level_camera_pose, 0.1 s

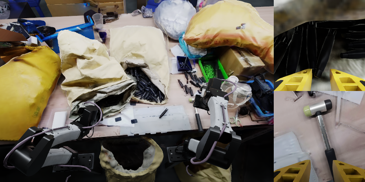R 359 801 396, 9 95 30, 96 0 -27, 26. L -249 886 395, 5 67 75, 97 -21 13, 21. Camera 922, 0 85 52, 100 0 0
R590700349509595530596500473026 L438721349505567575597479513021

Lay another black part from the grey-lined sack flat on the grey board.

R590700349509595530596500473025 L438724351501570572596480518021
